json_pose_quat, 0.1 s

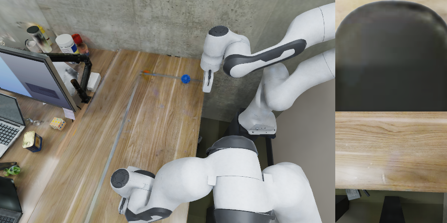R 323 -240 316, -1 0 -100, 2 -100 0, 78. L 580 287 47, -2 1 -100, -6 -100 -1, 65. Camera 389 402 1016, 10 -53 -84, -98 -20 0
{"right": {"position": [0.323, -0.240, 0.316], "rotation": [0.002, -1.000, -0.011, 0.004], "gripper": 0.078}, "left": {"position": [0.580, 0.287, 0.047], "rotation": [0.003, -1.000, 0.028, 0.010], "gripper": 0.065}}

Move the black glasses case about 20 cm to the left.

{"left": {"position": [0.584, 0.286, 0.029], "rotation": [0.004, -1.000, 0.031, -0.002], "gripper": 0.060}}
